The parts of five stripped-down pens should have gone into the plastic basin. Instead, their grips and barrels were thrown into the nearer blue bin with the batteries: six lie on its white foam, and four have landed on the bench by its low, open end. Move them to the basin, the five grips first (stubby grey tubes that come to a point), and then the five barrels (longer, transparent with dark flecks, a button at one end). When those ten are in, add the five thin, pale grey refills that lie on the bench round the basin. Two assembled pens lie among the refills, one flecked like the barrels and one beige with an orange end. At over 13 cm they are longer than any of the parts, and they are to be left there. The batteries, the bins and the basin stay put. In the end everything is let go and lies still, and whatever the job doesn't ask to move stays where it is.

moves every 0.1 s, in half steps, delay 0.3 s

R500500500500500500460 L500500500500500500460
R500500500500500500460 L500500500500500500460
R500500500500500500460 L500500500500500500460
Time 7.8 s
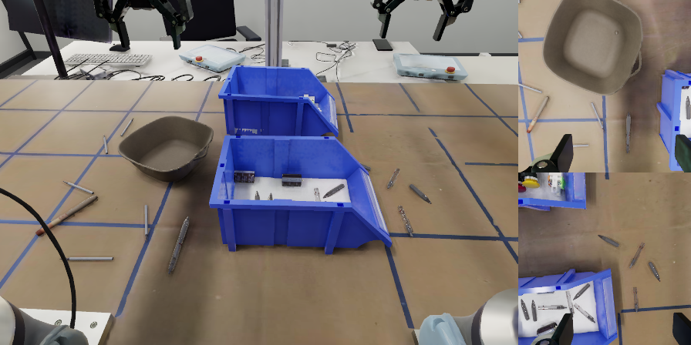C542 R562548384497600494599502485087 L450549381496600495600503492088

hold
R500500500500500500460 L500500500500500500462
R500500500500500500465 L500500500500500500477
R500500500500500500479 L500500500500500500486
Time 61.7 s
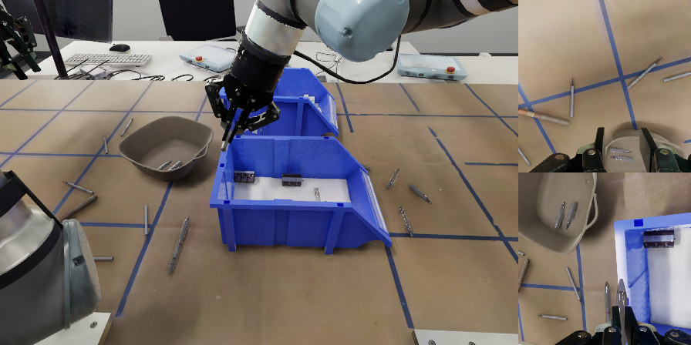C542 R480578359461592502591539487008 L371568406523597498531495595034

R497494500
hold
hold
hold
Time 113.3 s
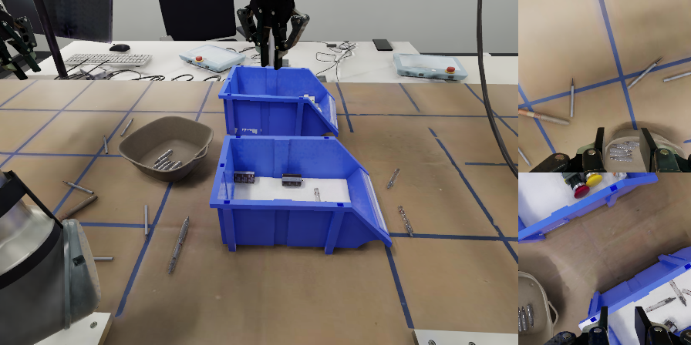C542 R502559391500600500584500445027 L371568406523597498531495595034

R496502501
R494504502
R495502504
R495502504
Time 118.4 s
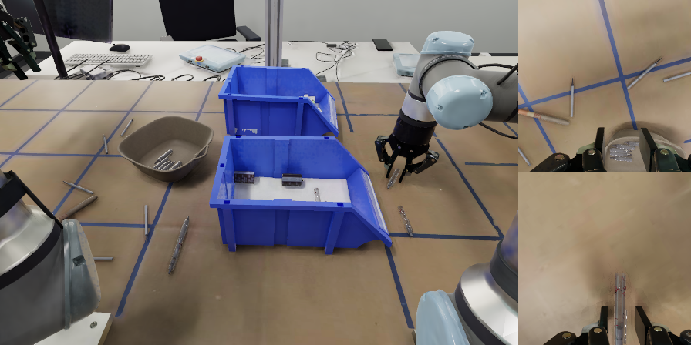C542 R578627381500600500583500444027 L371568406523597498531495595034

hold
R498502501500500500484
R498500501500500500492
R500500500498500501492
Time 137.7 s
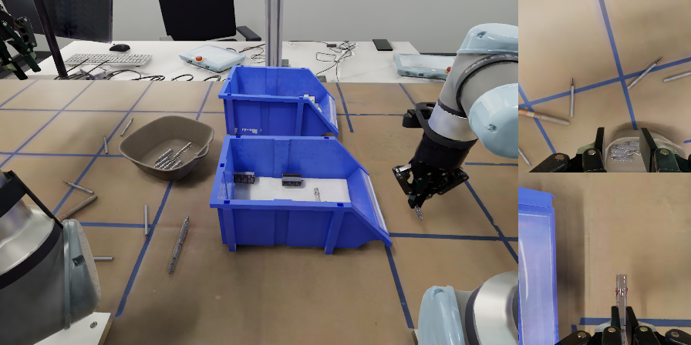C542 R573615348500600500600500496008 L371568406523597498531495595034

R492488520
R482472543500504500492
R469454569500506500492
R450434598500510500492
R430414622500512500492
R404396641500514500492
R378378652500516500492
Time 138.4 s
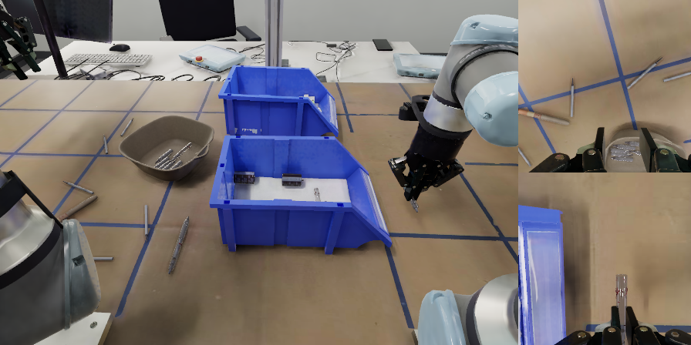C542 R571612353500600500600500495008 L371568406523597498531495595034

R349364656500518500492
R376392619500514500492
R354386613499516498492
R336380604499516498492
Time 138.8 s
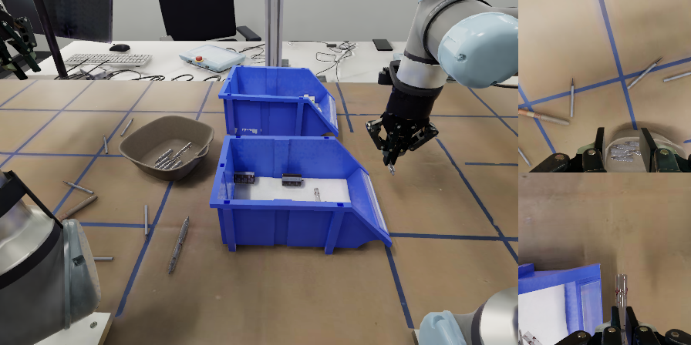C542 R561600369500600500599500490008 L371568406523597498531495595034

R303364600499518498492
R339392574500514500492
R321386563500516500492
R310382548500516500492
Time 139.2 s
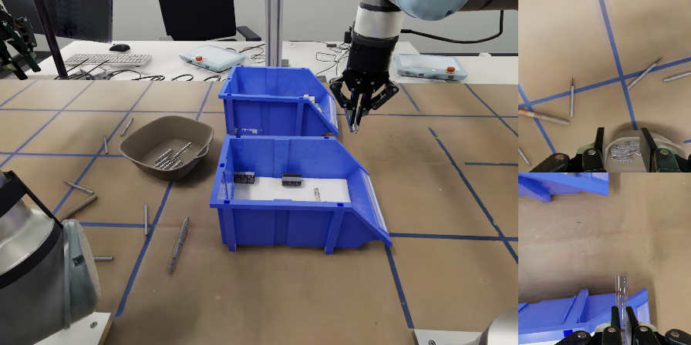C542 R543586385500600500599500483008 L371568406523597498531495595034

R291374535500516500492
R280372520500516500492
R285378502500516500492
R301390488500516500492
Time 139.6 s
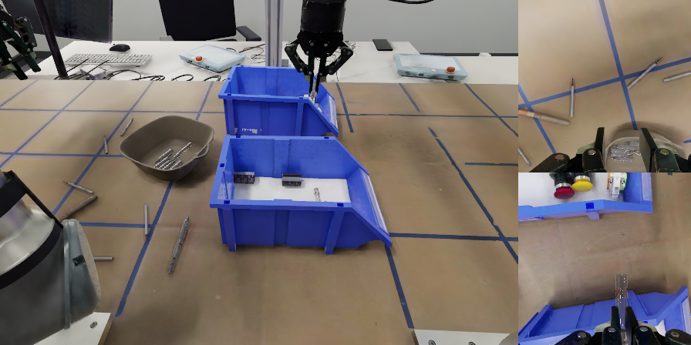C542 R521572393500600500597500476008 L371568406523597498531495595034

R327404479500514500492
R359424476500512500492
R398444478500508500492
R436466482
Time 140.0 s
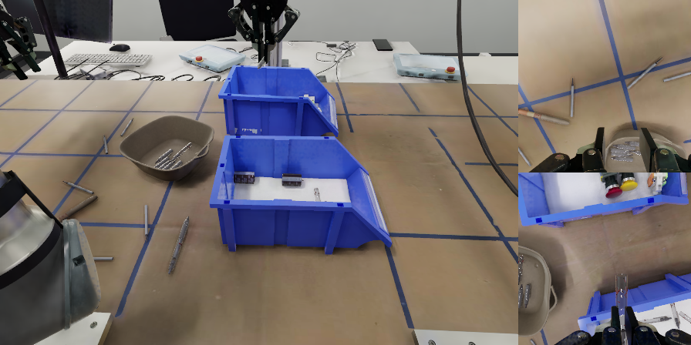C542 R495557395500600500595500470008 L371568406523597498531495595034

R465480489
R483490493
R493496497
hold
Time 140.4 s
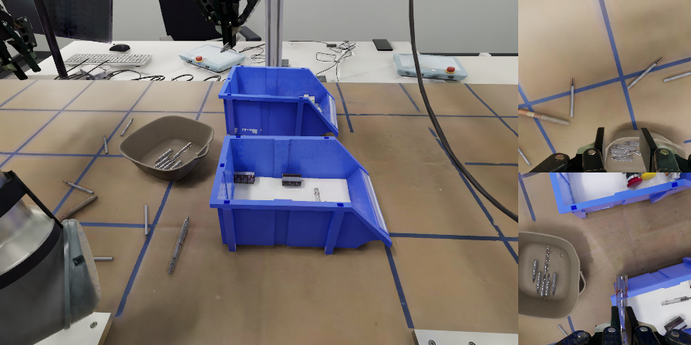C542 R481549393500600500594500466008 L371568406523597498531495595034

hold
hold
hold
R485530513499502498492
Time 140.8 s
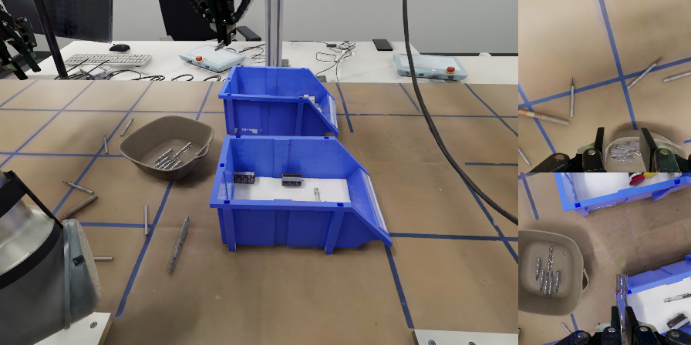C542 R480549392500600500594500466008 L371568406523597498531495595034

R444608545500508500492
R391718578500516500492
R398702574500516500492
R365790580500522500492
R398728557500518500492
R380794549500522500492
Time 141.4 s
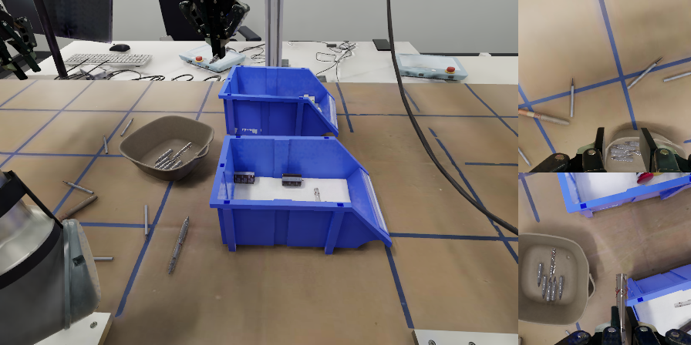C542 R474560397500600500593500463008 L371568406523597498531495595034

R412726532500516500492
R406758521500518500492
R434692511500512500492
R444672504500512500492
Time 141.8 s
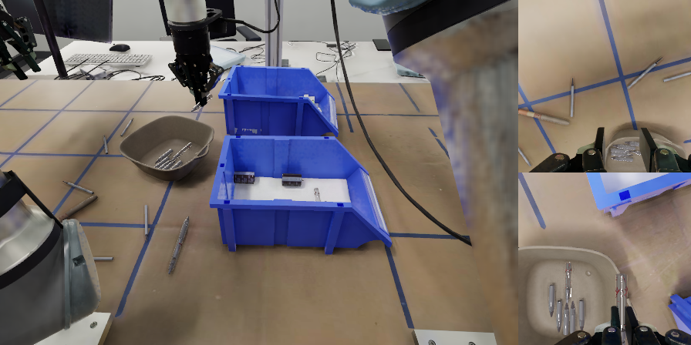C542 R460591405500600500590500455008 L371568406523597498531495595034

R464616501501508502492
R477574499
R487542499
R494522499
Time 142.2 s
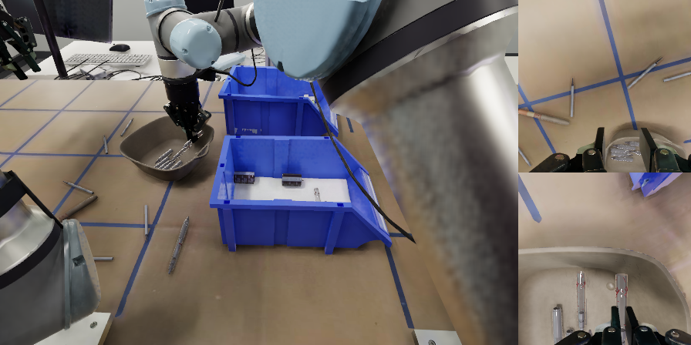C542 R451616407500600500587499450008 L371568406523597498531495595034

R497512500
R499506498
R499504498
hold
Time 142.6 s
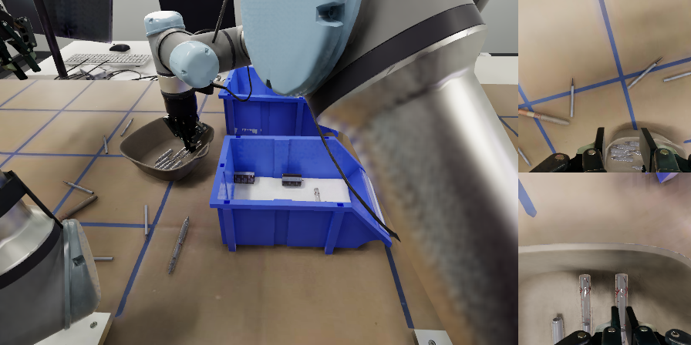C542 R449623407500600500586500449008 L371568406523597498531495595034

hold
hold
hold
hold
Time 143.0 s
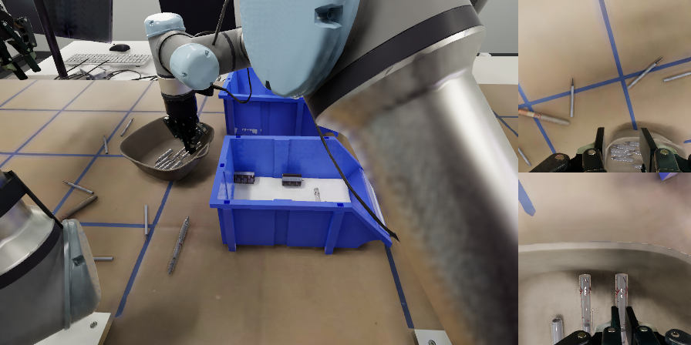C542 R449623407500600500586500449008 L371568406523597498531495595034

R501498502499500498518
R501496502499500498518
R501496502500500500518
R501498502500500500518
R500498500500500500513
hold
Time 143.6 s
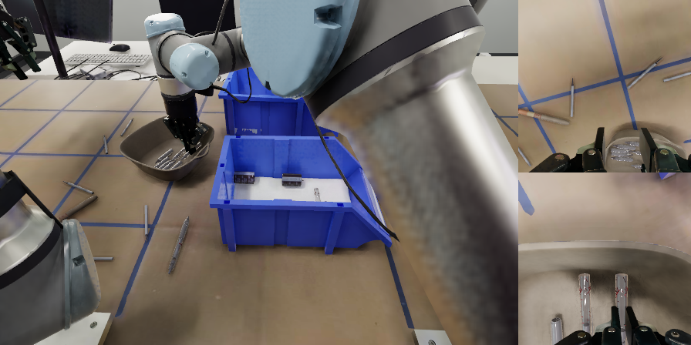C542 R449623406500600500586500449011 L371568406523597498531495595034

hold
hold
hold
R504482499500496500500
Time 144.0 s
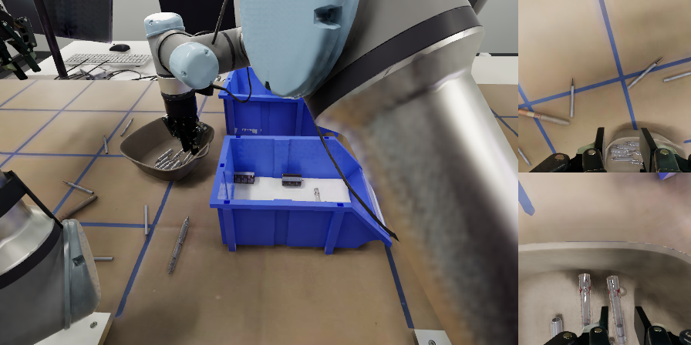C542 R449623406500600500586500449026 L371568406523597498531495595034

R518438494500486500500
R537374486500474500500
R562306473500460500500
R586254455500448500500
R574296459500456500500
R585284444500452500500
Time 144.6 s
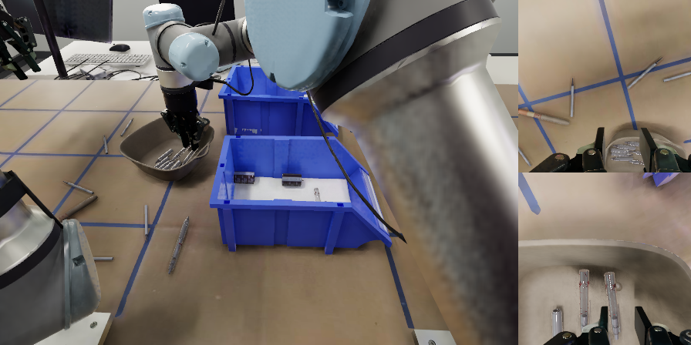C542 R451617406500600500588500453027 L371568406523597498531495595034

R588290434500452500500
R591298427500452500500
R578334437500460500500
R557386452500472500500
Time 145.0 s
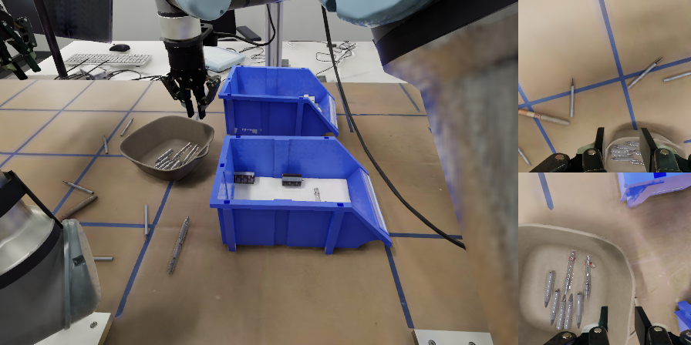C542 R460590401500600500596500471027 L371568406523597498531495595034

R535432470500484500500
R520464483500492500500
R510482493
R505492496
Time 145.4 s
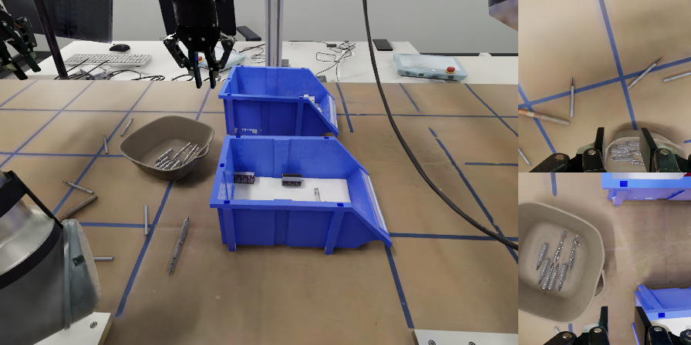C542 R469569393500600500599500488027 L371568406523597498531495595034

R503496498
hold
hold
hold
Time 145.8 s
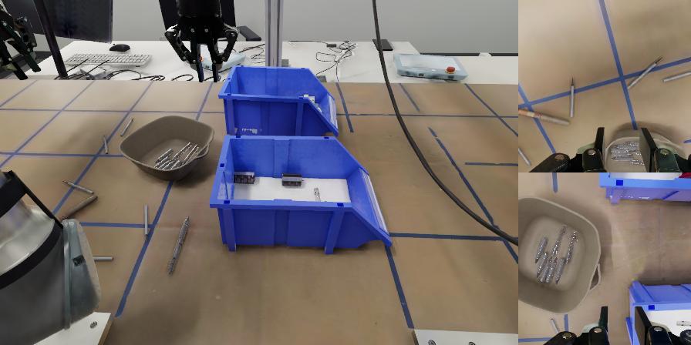C542 R470566392500600500600500491027 L371568406523597498531495595034

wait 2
R506504501
R520510498500494500500
R543518494500488500500
R571530489500478500500
R600542477500470500500
R627556465501462502500
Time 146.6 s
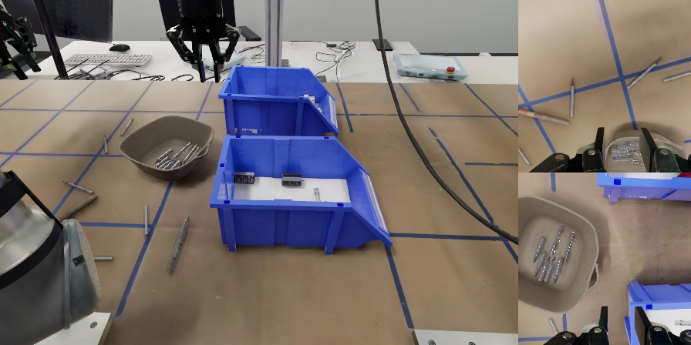C542 R471566392500600500600500491027 L371568406523597498531495595034

R649568450501456502500
R666580432501452502500
R674590414500448500500
R679600396500444500500
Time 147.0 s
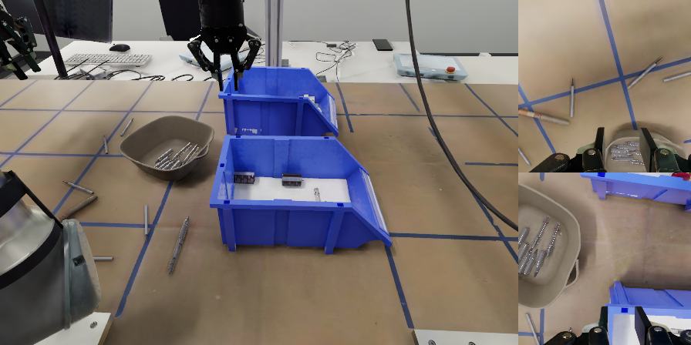C542 R482571389500600500600500503027 L371568406523597498531495595034

R677606380500444500500
R670608367500444500500
R657608359500446500500
R643604357500448500500
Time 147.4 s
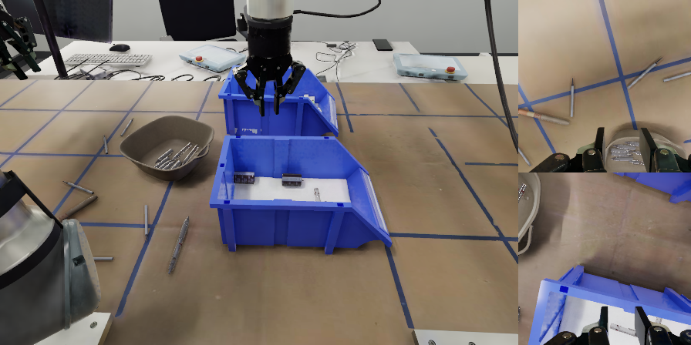C542 R503581380500600500597500524027 L371568406523597498531495595034

R623598362500452500500
R604588373500458500500
R582572394500466500500
R557554422501476502500
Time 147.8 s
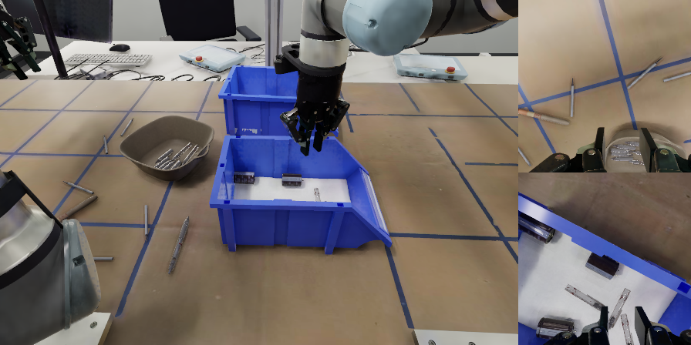C542 R523594364500600500589500545027 L371568406523597498531495595034

R535534450501484502500
R519520472501492502500
R509510486
R503504493
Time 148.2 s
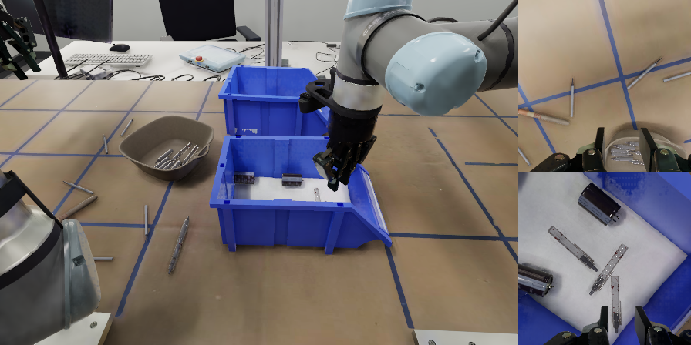C542 R534603350500600500582500558027 L371568406523597498531495595034

hold
hold
hold
hold
